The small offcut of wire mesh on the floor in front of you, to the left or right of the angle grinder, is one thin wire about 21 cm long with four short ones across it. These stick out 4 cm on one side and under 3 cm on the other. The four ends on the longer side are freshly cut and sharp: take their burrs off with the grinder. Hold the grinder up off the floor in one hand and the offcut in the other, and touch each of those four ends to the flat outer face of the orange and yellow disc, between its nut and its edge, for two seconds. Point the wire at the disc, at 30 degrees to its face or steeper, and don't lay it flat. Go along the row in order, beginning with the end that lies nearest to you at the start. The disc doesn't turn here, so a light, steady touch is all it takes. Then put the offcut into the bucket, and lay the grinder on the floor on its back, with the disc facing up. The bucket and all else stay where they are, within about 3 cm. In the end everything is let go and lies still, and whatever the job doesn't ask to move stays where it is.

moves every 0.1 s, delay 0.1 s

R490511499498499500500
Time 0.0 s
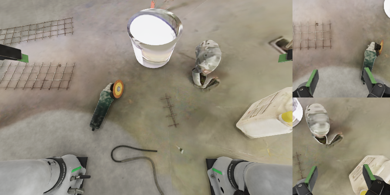C567 R613582317501587550600501496086e595541168 L393586319499589546600500502086e408539170

R480522497496498500500
R470532496494497499500
R474526497495498500500
R472526498495499500500
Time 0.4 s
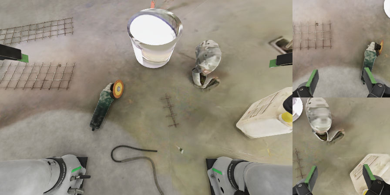C567 R608589316501589545600499500086e596541168 L393586319499589546600500502086e408539170

R470527499495499501500
R466532498494499501500
R473525500495499501500
R472526501495499501500
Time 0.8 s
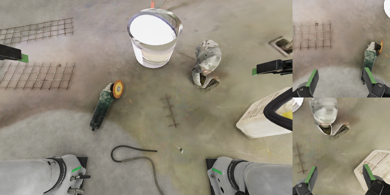C567 R601596314501592540600499502086e597540169 L393586319499589546600500502086e408539170

R471528501495499501500
R466532501495498500500
R473526501496499500500
R472527501496499501500
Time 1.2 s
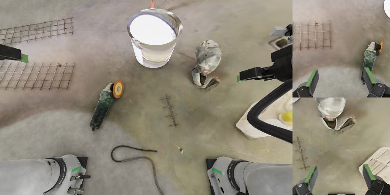C567 R592606313501594534600497505086e599536172 L393586319499589546600500502086e408539170

R470528501495499501500
R466533500495499501500
R472526501496499501500
R471528501495499501500
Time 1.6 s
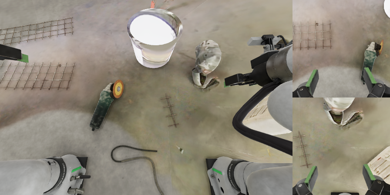C567 R584614312500596528600497508086e600532177 L393586319499589546600500502086e408539170

R470529501495499501500
R465533500494499500500
R472527501495500500500
R470528500495500500494
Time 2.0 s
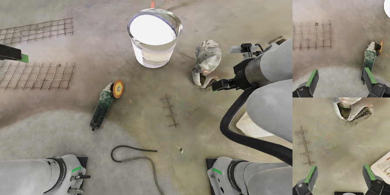C567 R577622311501597523599497510086e601527184 L393586319499589546600500502086e408539170

R469530501494499501494
R464533500494499501495
R471526501495499501500
R469527502494499501500
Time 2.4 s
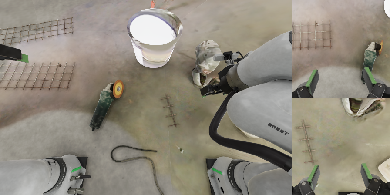C567 R570631309501598517599497513080e600522193 L393586319499589546600500502086e408539170

R467528502494499501500
R462532502493499501500
R468526502495500501500
R467528502494500501491
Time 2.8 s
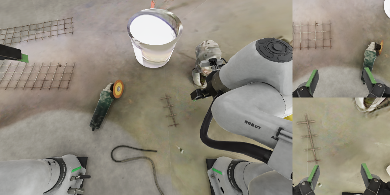C567 R563638308501599513599497515080e598518203 L393586319499589546600500502086e408539170

R465529502494500501491
R461533502493499501492
R468527502494500501500
R466529502493500501495
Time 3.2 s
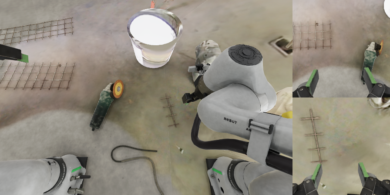C567 R554648307502600506598497518070e593514217 L393586319499589546600500502086e408539170

R465531502493500501495
R462532501493499501500
R468528502495500501500
R471526503495500501495
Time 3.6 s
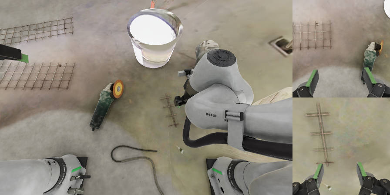C567 R546656306502600499598498520065e589513230 L393586319499589546600500502086e408539170

R475522503496500500495
R477519504497500500500
R479516504498500500500
R482514504498500500500
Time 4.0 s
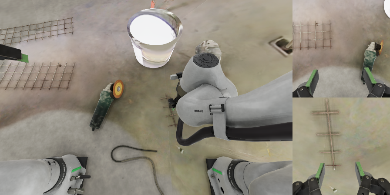C567 R542661305502600495598499521060e586514239 L393586319499589546600500502086e408539170

R485511504
R487510504
R487509504500500500500
R488508503
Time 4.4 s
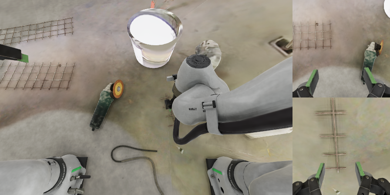C567 R538665305502600492598500522060e584515246 L393586319499589546600500502086e408539170

R488508503500500499500
R490505504
R492503504
R494501504
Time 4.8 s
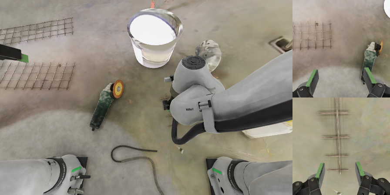C567 R537667305503600491597499523060e583516248 L393586319499589546600500502086e408539170

R495500504
R496500504
R496500504
R496500503
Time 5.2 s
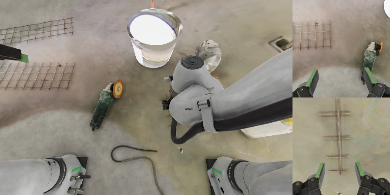C567 R536667305503600492597499522060e583516249 L393586319499589546600500502086e408539170

R497500502
hold
hold
hold
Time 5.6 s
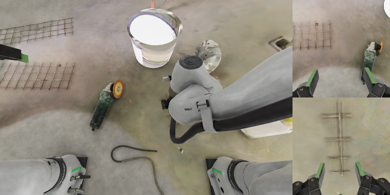C567 R535667306503600492598499522060e583517250 L393586319499589546600500502086e408539170

hold
R501503500500500500495
R501506501500500500495
R501507501
R501509501499500500495
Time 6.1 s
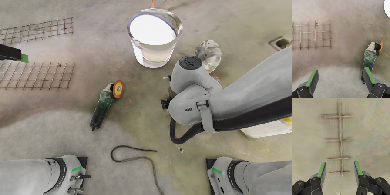C567 R535668306503600493598499522055e583517251 L393586319499589546600500502086e408539170

R502509502499500500495
R502508503
R502509504500500500495
R503510505500500500495
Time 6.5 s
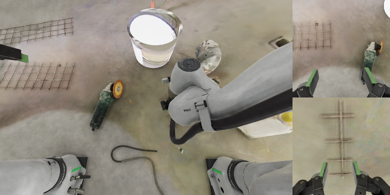C567 R534670305503600492597499522049e582518253 L393586319499589546600500502086e408539170

R503509505
R503509504500501500495
R503509505500501500495
R503508504
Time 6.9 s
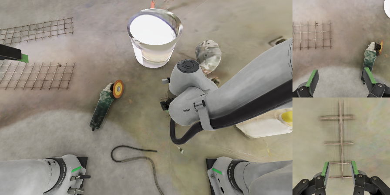C567 R535673306503600492597499522039e581519256 L393586319499589546600500502086e408539170

R503509504500500500495
R503509504500500500495
R503509504
R502509504
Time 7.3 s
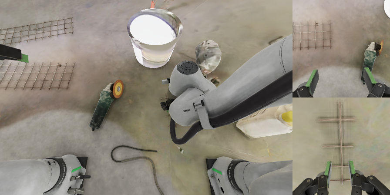C567 R535675307503600492597499522034e581520259 L393586319499589546600500502086e408539170

R502510504
R502508503
R502509503
R502509502
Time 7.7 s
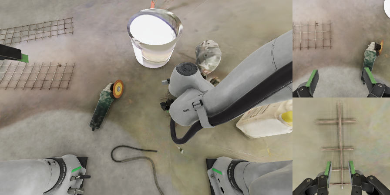C567 R535677307502600492597499522034e580521261 L393586319499589546600500502086e408539170

R502507502
R502508502
R502508502
R502508503
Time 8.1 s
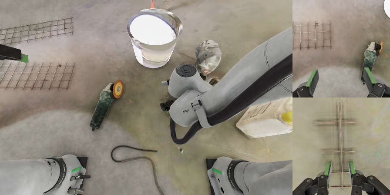C567 R535679307502600492597499522034e580522263 L393586319499589546600500502086e408539170

R503508502
R503507503
R503507502
R502507502
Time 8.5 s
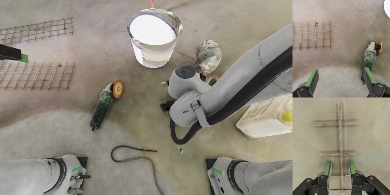C567 R535681307502600492597499522034e579523265 L393586319499589546600500502086e408539170

R500500500
hold
hold
hold
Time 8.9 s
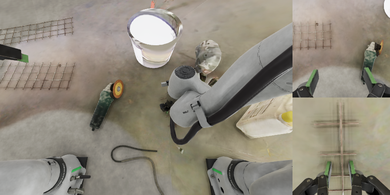C567 R534681307502600493597499522034e579523265 L393586319499589546600500502086e408539170

hold
R503500500500500500466
R504500501500500500466
R505499500500500500468
R506499499499500500478
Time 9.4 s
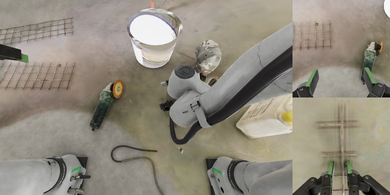C567 R534681307502600493597499522018e579523265 L393586319499589546600500502086e408539170

R506500498499500500487
R506500498
R506485501
R507471503
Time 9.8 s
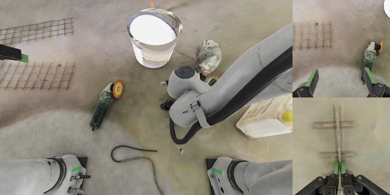C567 R534681308502600493597500522002e579523264 L393586319499589546600500502086e408539170

R509457505499507499500
R512446506500513499498
R513455503500510499498
R515458500500514499498 L510508498499501503500
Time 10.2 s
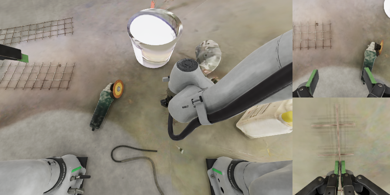C567 R534673310501600493599500514002e581520258 L393586319499589546600500502086e408539170

R516463495499519498498 L521516496499501506500
R518465493499524498498 L530524495498502509500
R518464493499526498498 L536527494499501510500
R519464493499527498498 L538527494500501510500
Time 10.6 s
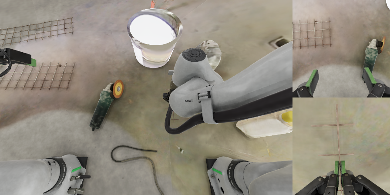C567 R535663312501600494600499496002e584516249 L397591318495590543600506499086e409539170

R519464493499527498498 L538526493501501510500
R519464493500528499498 L537526493501502510500
R519464493500528499498 L537526493502502509500
R519465493500528499498 L535527493502501509500
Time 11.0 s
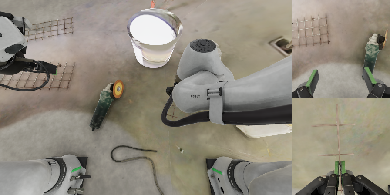C567 R539653313500600495594498466002e587514239 L409600316485590540598518496086e410540170

R519465493499528499498 L535529493502501509500
R518466493499528499498 L534531494501501509500
R517466493499528499498 L534532495501501508500
R517466493499528499498 L533534496500502507500
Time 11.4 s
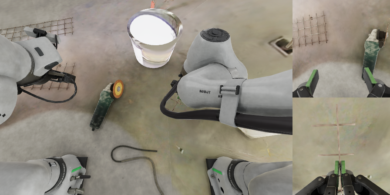C567 R542644313500600496581498442002e589513230 L418608314476588540596529494086e410539170

R516466493499528499498 L533536497500502506500
R515466493499528500498 L533538497499502506500
R514465493499528500498 L533539497499501506500
R513465494499528500498 L533540496499501506500
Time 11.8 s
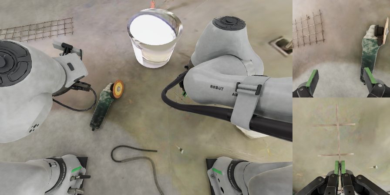C567 R545637314500600497565498424002e590514222 L425617313470587540593536492086e412536173

R512465494499528500498 L532540496499501505500
R511466494499528500498 L531540497499501505500
R511466494499528500498 L529539498499501505500
R511466494499528500498 L527539500499500506500
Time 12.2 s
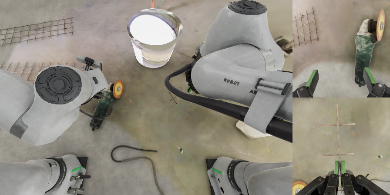C567 R548628314500600498541498409002e591515214 L434629310465585539590542490086e416531180

R510466494499528500498 L527538502499500506500
R510467494499528500498 L527539502499501506500
R509467494499527500498 L528539502499501505500
R509469494499526501498 L527538502499501504500
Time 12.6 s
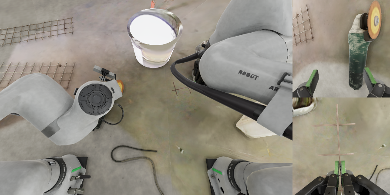C567 R551619315500600500515500401002e590516208 L440640309459583538587549488086e424527189

R507472494498523501498 L526534502499500504500
R506476494498520501498 L523528502
R503483493498513501498 L518519503
R502486493498511501498 L515515503500500500500
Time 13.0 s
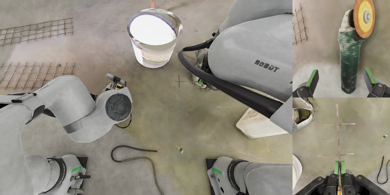C567 R554612315501600501492501400002e589518203 L445650308455581537584553487086e432524199

R501488493498510501498 L513513503500500501500
R501488493497509501498 L512512502
R501489493497508502498 L512511503501501501500
R501489494497507502498 L511510503
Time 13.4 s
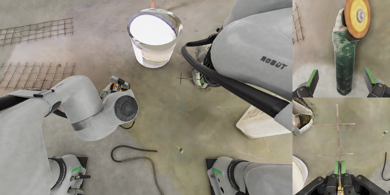C567 R555609315502600501482501402002e588518202 L448654308453581536583554486086e436524204

R501490494498507502498 L510509503
R501490493498507502498 L510509503501500501500
R500490493498506502498 L509508503
R499492492498504501498 L508506503
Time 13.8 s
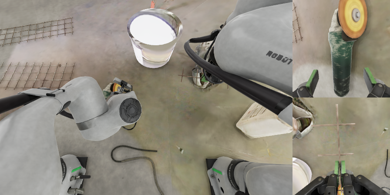C567 R555607316501600501476502403002e588518201 L450656308452580537582555485086e438524206

R498494493497503501498 L506503503
R498496493497502501498 L505501503
R499496493497501502498 L504501503
R499496493497501502498 L504501503
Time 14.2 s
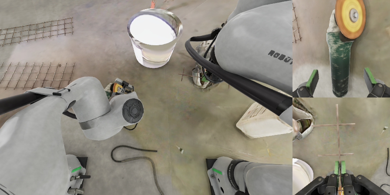C567 R555607315502600501474502403002e588519201 L450657308452580536582556485086e439524207

R499496493497501502498 L503501503
R499497495 L503501502
R499497497 L502500502
R500499498 L502500501
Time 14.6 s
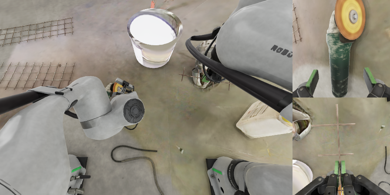C567 R555606314501600499472499404002e587519200 L451657309452580537582556486086e440524208

hold
hold
hold
hold
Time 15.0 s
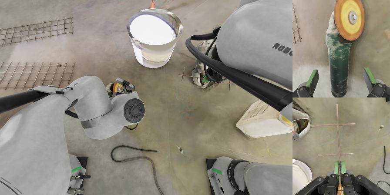C567 R555605314500600499473499404002e586519200 L451657309452580537582555486086e440524208

hold
hold
L492510504496498501500
L485520508491497502500
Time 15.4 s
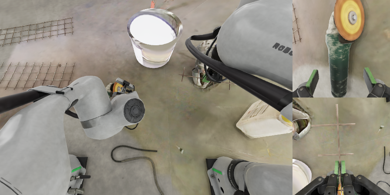C567 R555605314500600499474499404002e586519200 L451657309452580537582556486086e440524209

L480528511487495502500
L480531513484494501500
L484528512486496500500
L488524510489498499500
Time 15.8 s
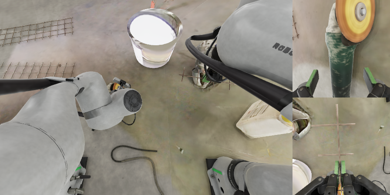C567 R555605314500600499474499404002e586519200 L444665312448581527581557486086e445525220

L492520507493500500500
L493518504496502500500
L496512502497502501500
L495510502498502501500
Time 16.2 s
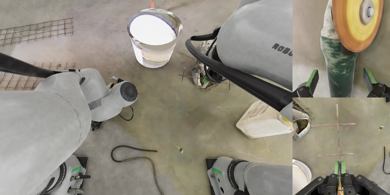C567 R555606314500600499473499404002e586519200 L441671314449583520582554484086e448525230

L493509504
L492510505
L492508505
L491508505499502502500
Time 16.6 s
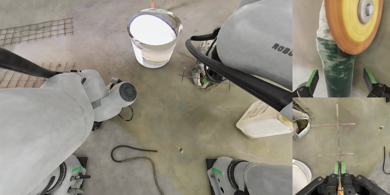C567 R555606314500600499473499404002e586519200 L441674314449584519583554484086e449527232

L491508504499502502500
L491509504
L491509504
L492507504
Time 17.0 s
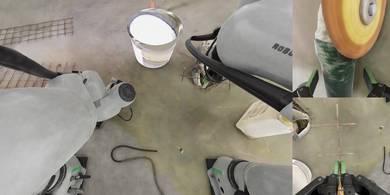C567 R555606314500600499473499404002e586519200 L440676314449584519583554483086e451528233

L493505503
L494503503
L495502502
L495502502
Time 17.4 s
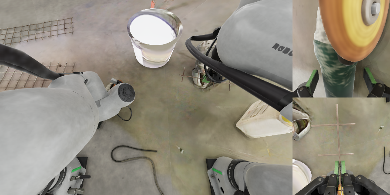C567 R555606314500600499473499404002e586519200 L439677315449584519582554483086e452529233

L495501502
L496501502
L497501502
hold
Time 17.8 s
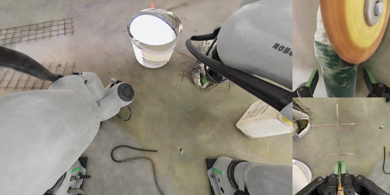C567 R555606314500600499473499404002e586519200 L438677315448584519582555482086e453530233

hold
hold
hold
L502499499
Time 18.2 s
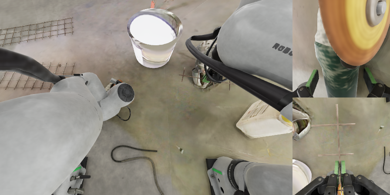C567 R555606314500600499473499404002e586519200 L438677315448583520581555481086e454530233

L502499499
L502499499
L502499499
hold
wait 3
